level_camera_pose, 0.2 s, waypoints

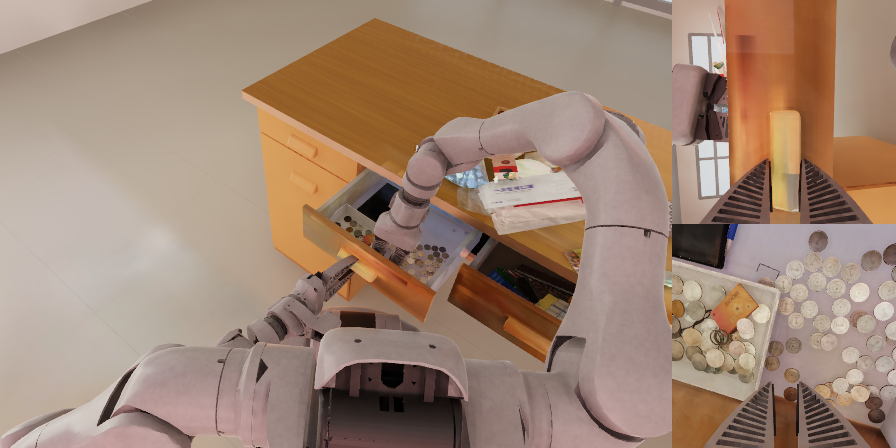R 138 889 662, -18 98 -3, 89 15 -42, 23. L 60 871 648, 64 14 76, -10 99 -10, 30. Camera 917, 2 74 67, 100 -3 0
R534722415482598497589515458023 L515718412564514576490599490030

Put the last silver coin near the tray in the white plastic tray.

R535723415483598498589515457024 L515718412565514575490599489024
